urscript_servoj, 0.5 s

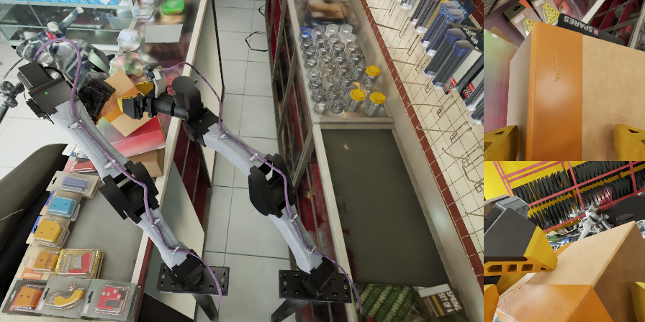R joints 47 138 131 12 -30 22, 408 372 346, 24 97 8, 92 -20 -34, 87. L joints 48 117 139 -79 41 -18, 386 444 330, 76 -13 -64, 48 -54 69, 61. Camera -178 43 926, 55 1 -83, 5 -100 2
servoj([0.8152, 2.4011, 2.2859, 0.2077, -0.5165, 0.3919]) # right
rq_move(15) # right
servoj([0.8362, 2.0473, 2.4297, -1.3757, 0.7098, -0.3145]) # left
rq_move(87) # left

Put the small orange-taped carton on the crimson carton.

servoj([0.8347, 2.4496, 2.1924, 0.3107, -0.5716, 0.4107]) # right
rq_move(18) # right
servoj([0.8167, 1.9436, 2.1751, -1.1745, 0.7431, -0.3271]) # left
rq_move(89) # left
